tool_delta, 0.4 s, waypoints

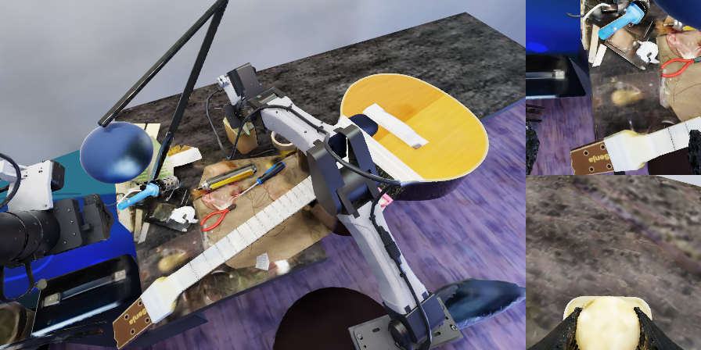R -145 596 623, -46 64 62, 80 0 60, 32. L -336 403 186, -11 88 46, 96 -2 28, 94. Camera 717, -8 83 55, 100 10 0

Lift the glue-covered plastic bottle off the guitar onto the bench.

R499500501500499500528 L500500500
